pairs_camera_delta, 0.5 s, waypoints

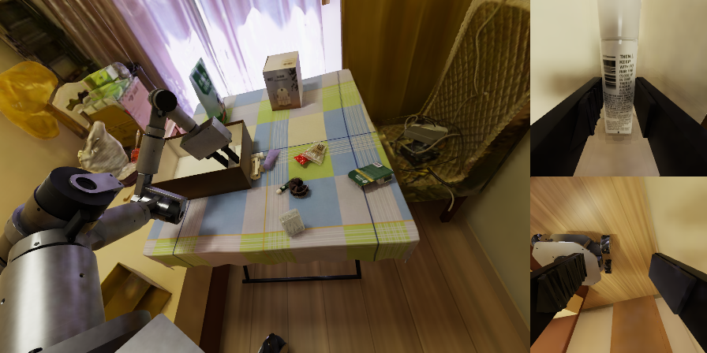R 622 376 268, 9 81 58, 84 26 -49, 72. L -119 -54 807, 57 52 64, 82 -38 -42, 32. Base. Head 35 54. Camera 596, -27 -62 -74

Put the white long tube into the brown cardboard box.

L: position x=+8 y=+21 z=+21 rotation rx=+0.2 ry=+0.1 rz=+0.0 grip=-5 | base forward=+0 left=+0 turn_left=+0.0 | head pan=-0.1 tilt=+0.0
